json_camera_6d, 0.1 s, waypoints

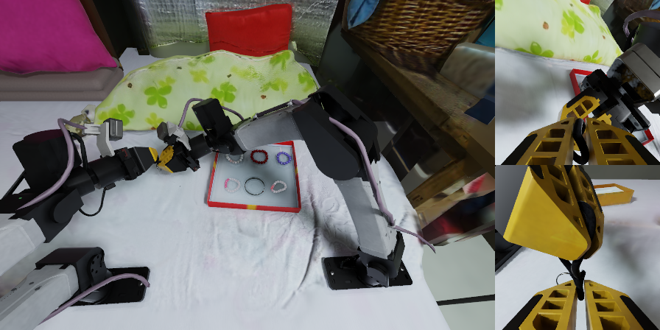R -226 -4 539, -91 42 -1, -35 -73 59, 4. L -239 -29 499, 52 -40 75, 80 -7 -60, 8. Camera 542, 4 -62 -78
{"right": {"position": [-0.226, -0.004, 0.539], "rotation": [-0.239, -0.537, -0.809, -0.350, -0.730, 0.587], "gripper": 0.004}, "left": {"position": [-0.239, -0.029, 0.499], "rotation": [-0.293, -0.915, -0.278, 0.799, -0.075, -0.596], "gripper": 0.008}}

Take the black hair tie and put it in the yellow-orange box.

{"right": {"position": [-0.226, -0.003, 0.538], "rotation": [-0.233, -0.531, -0.815, -0.361, -0.731, 0.579], "gripper": 0.000}, "left": {"position": [-0.240, -0.029, 0.500], "rotation": [-0.287, -0.912, -0.294, 0.804, -0.062, -0.591], "gripper": 0.000}}
